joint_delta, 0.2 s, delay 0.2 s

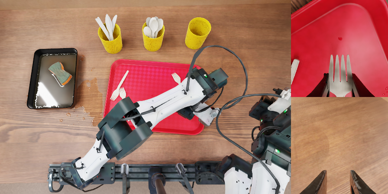R joints -31 37 22 -15 -4 -2, 232 -378 162, 76 -40 -51, -47 -88 -1, 26. L joints -58 130 109 -70 3 66, 222 -121 62, -6 -1 -100, -83 56 4, 25. Camera 55 30 790, 29 0 -96, -2 -100 -1

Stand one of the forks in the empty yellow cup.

R500500500500500500499 L501475500498507511475
